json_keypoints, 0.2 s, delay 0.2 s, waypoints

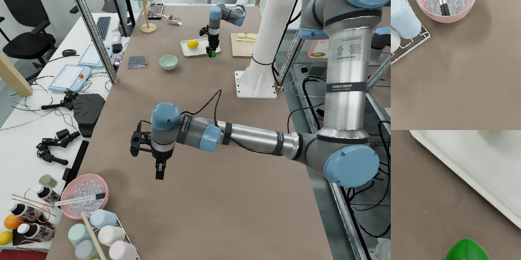R 295 -258 62, 1 -1 -100, -58 -81 1, 49. L 514 780 287, 18 1 -98, 3 -100 -1, 88. Camera 365 1116 1010, 3 -57 -82, -100 -4 -1
{"right": {"points": [294.1, -256.9, 182.1, 315.1, -230.1, 61.9, 274.6, -286.5, 62.3]}, "left": {"points": [492.7, 778.1, 405.5, 515.9, 726.1, 286.9, 512.5, 833.6, 287.9]}}

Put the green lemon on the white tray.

{"right": {"points": [334.6, -423.0, 197.3, 347.4, -405.8, 77.3, 322.5, -440.9, 77.3]}}
